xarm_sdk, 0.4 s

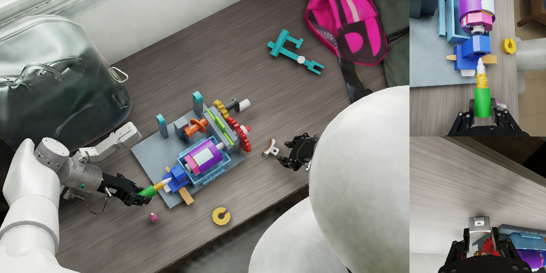R 254 -153 57, 45 24 -86, -48 88 0, 35. L 337 193 73, -41 -52 -75, -87 -4 50, 24. Camera 52 198 1220, 27 -16 -95, -51 -86 0
right.set_servo_cartesian([254.1, -153.0, 56.8, -179.9, 30.5, -151.2])
right.set_gripper_position(417)
left.set_servo_cartesian([336.5, 193.4, 73.0, 146.5, -25.8, -71.2])
left.set_gripper_position(286)

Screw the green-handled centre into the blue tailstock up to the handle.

right.set_servo_cartesian([254.2, -152.9, 56.9, -179.9, 30.4, -151.3])
right.set_gripper_position(421)
left.set_servo_cartesian([337.6, 173.4, 72.7, 146.5, -25.8, -71.3])
left.set_gripper_position(0)
